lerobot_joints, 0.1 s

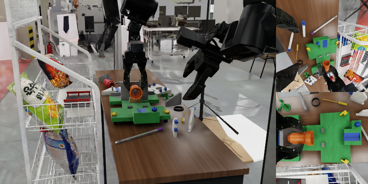R joints 67 -171 -35 -87 -86 36 23, 463 -101 95, 0 5 -100, 99 -11 0, 40. L joints 0 50 -1 -121 114 68 36, 357 153 162, 31 -56 -77, -28 -82 49, 92. Camera 698 1046 438, -20 -94 -29, -98 21 0
{"right_j1.pos": 66.6, "right_j2.pos": -170.9, "right_j3.pos": -35.3, "right_j4.pos": -87.3, "right_j5.pos": -86.1, "right_j6.pos": 35.9, "right_j7.pos": 23.0, "right_grip.pos": 43, "left_j1.pos": -0.4, "left_j2.pos": 50.2, "left_j3.pos": -1.3, "left_j4.pos": -120.9, "left_j5.pos": 114.4, "left_j6.pos": 67.6, "left_j7.pos": 35.7, "left_grip.pos": 100}

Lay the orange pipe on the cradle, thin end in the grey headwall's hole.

{"right_j1.pos": 68.1, "right_j2.pos": -170.7, "right_j3.pos": -36.2, "right_j4.pos": -86.7, "right_j5.pos": -85.3, "right_j6.pos": 35.9, "right_j7.pos": 22.4, "right_grip.pos": 22, "left_j1.pos": -0.4, "left_j2.pos": 50.2, "left_j3.pos": -1.3, "left_j4.pos": -120.9, "left_j5.pos": 114.4, "left_j6.pos": 67.6, "left_j7.pos": 35.7, "left_grip.pos": 100}
